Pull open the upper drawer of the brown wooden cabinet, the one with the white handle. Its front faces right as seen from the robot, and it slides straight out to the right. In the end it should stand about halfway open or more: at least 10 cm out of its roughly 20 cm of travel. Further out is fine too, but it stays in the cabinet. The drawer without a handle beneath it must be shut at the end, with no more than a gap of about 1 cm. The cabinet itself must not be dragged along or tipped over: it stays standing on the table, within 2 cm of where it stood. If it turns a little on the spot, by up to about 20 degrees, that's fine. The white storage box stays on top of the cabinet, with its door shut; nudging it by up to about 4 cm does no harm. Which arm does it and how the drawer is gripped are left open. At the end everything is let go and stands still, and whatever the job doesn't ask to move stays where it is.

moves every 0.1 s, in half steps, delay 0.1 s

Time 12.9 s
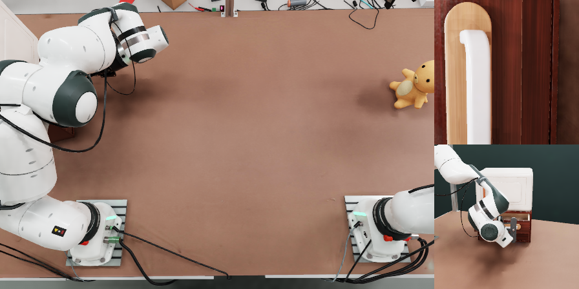C571 R368718400408534479533594509016e405623324

R510498500
R506498498
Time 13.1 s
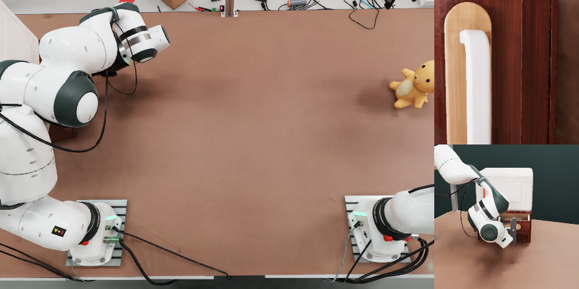C571 R369718400408534479533594509016e405623324

R504498498
R504498498
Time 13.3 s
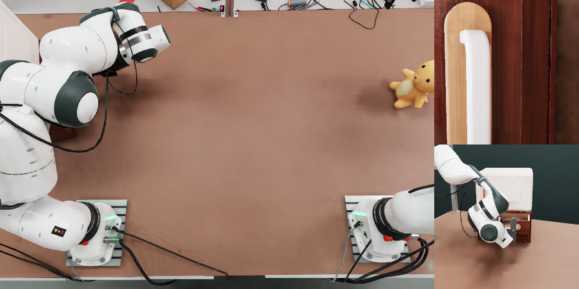C571 R369718400408534479533594509016e405623324

R504498498
R504498498
R504498498
R504498498
R504498498
R504498498498500500540
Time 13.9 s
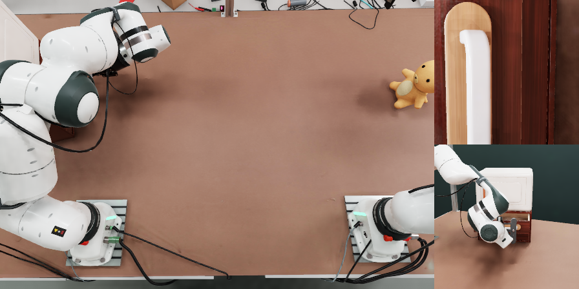C571 R369718400408534479533594509016e405623324

R504496498498500500540
R516492500498500500540
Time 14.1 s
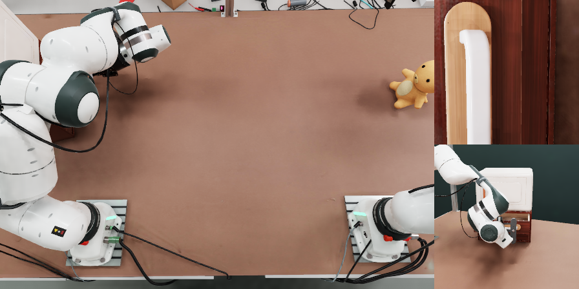C571 R369718400408534478533594508021e406623324

R526494510502502498540
R544482513502500500540
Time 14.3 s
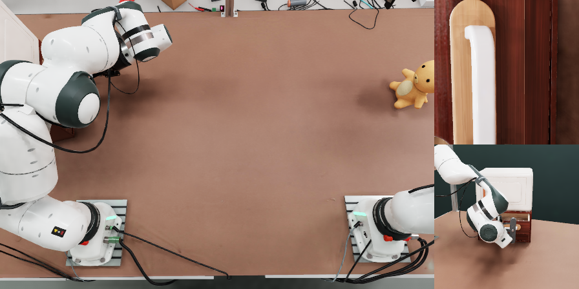C571 R371716400408534478533594508038e406623324

R556472517500500500540
R552464517500500500539
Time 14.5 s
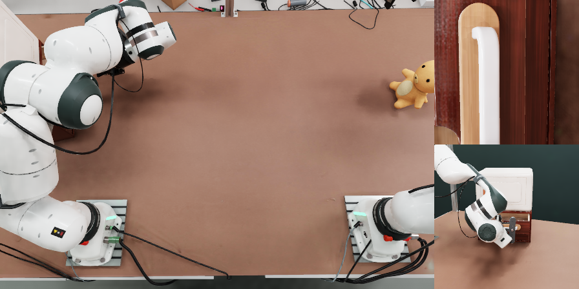C571 R376714401408534478533594508055e408624324

R538464515500500498531
R514482508500500498522
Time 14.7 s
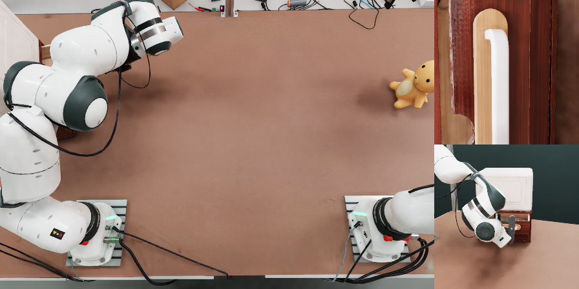C571 R383708402408533478532594508076e410625324

R502500506500500498513
R496508502500502500505
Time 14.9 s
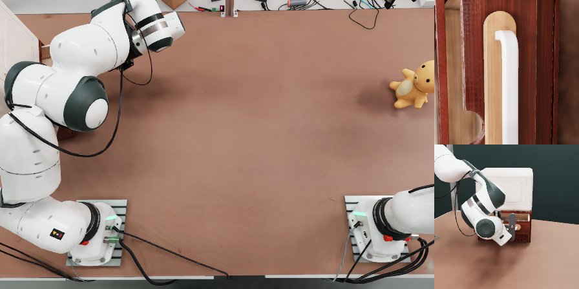C571 R383707403409534478533594508087e411625324

R496508504
R498504506
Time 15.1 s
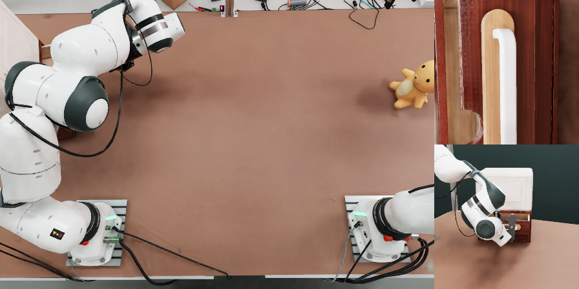C571 R383708402409534477533594508090e411625324

R498504506
R498504506
R496504506
R496504506
R496504506
R496504506
R496504506
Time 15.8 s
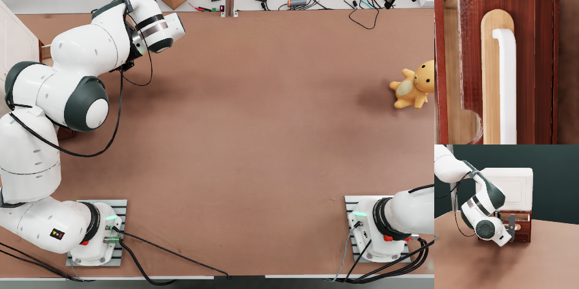C571 R383708402408534478533594508090e411625324

R498504502
hold
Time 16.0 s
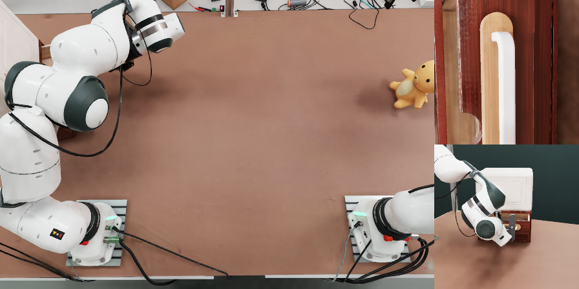C571 R383708403408534478533594508090e410625324

hold
hold
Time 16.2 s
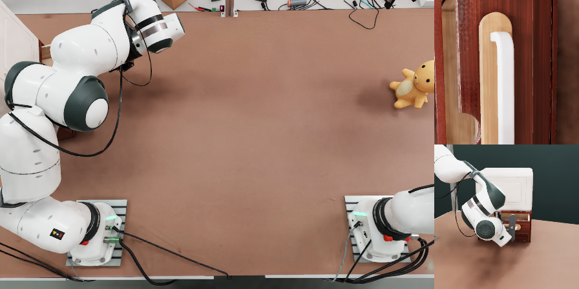C571 R383708403408534478533594508090e410625324

hold
hold
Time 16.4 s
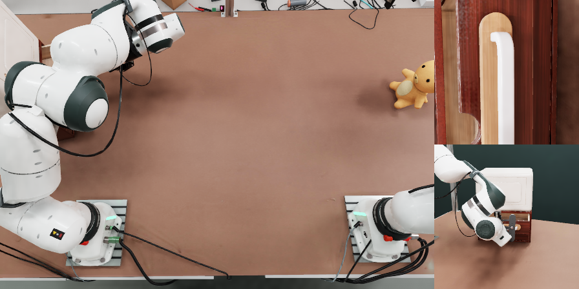C571 R383708403408534478533594508090e410625324

hold
hold
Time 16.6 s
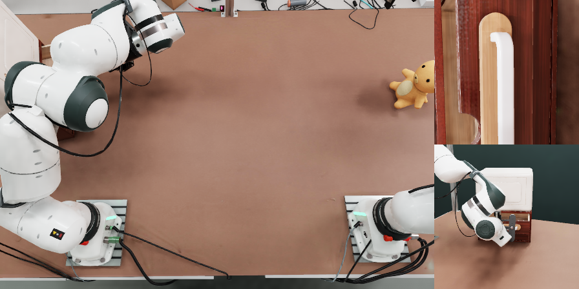C571 R383708403408534478533594508090e410625324

hold
hold
